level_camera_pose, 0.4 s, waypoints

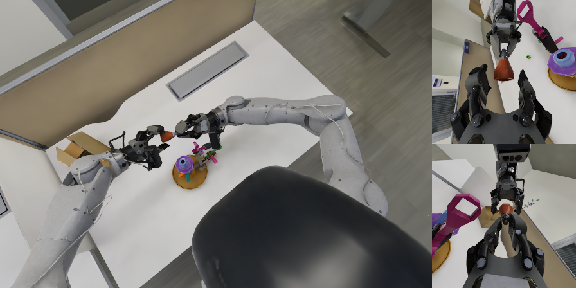R -133 693 257, -86 -19 -46, -16 -77 62, 14. L -184 690 241, 72 35 60, 15 76 -63, 60. Camera 1007, 0 95 30, 100 0 0
R467673314414481454484423562014 L454672310572535560515576437060

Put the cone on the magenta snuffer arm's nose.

R467673314414481454484423562000 L455673311572536560514576437020
